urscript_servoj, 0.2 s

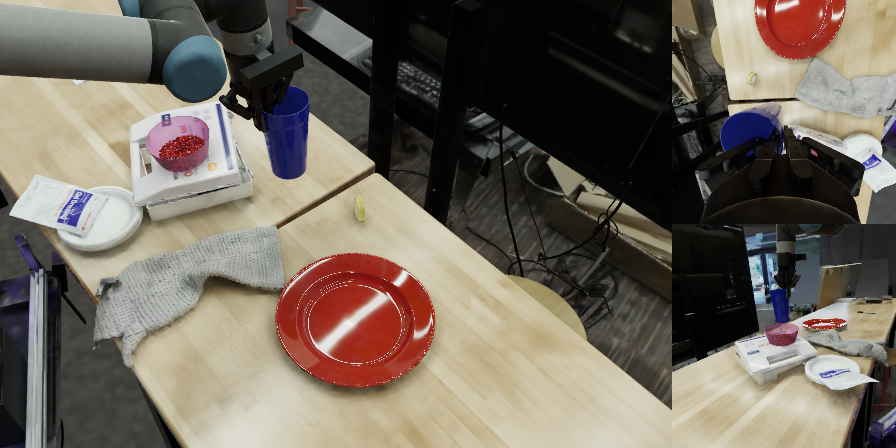R joints -174 -79 99 -115 -89 76, 554 196 225, 8 3 -100, -94 -33 -9, 5. Camera 418 -665 924, 19 64 -74, 96 -29 0
servoj([-3.0413, -1.3768, 1.7236, -1.9993, -1.5473, 1.3325])
rq_move(239)

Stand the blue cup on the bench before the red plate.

servoj([-3.0405, -1.3817, 1.7210, -1.9992, -1.5471, 1.3332])
rq_move(255)
